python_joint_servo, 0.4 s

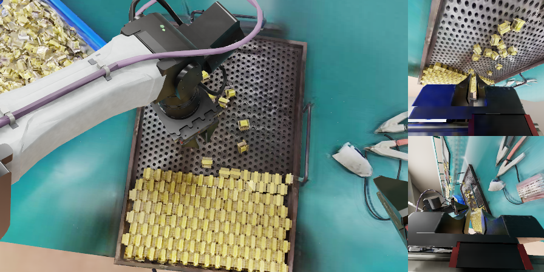R joints 3 77 34 9 -26 60, 343 -191 128, 73 47 -50, -27 -47 -84, 26. L joints -28 122 96 -59 2 -78, 353 80 53, 6 -6 -100, 77 -63 8, 10. Camera 154 8 751, 28 9 -96, 31 -95 0
right.servo_j([0.056, 1.346, 0.591, 0.165, -0.446, 1.043])
right.gripper.move(0.026)
left.servo_j([-0.486, 2.135, 1.676, -1.032, 0.028, -1.369])
left.gripper.move(0.010)

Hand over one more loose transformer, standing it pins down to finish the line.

right.servo_j([0.051, 1.300, 0.595, 0.227, -0.494, 1.059])
right.gripper.move(0.027)
left.servo_j([-0.488, 2.151, 1.678, -1.040, 0.051, -1.364])
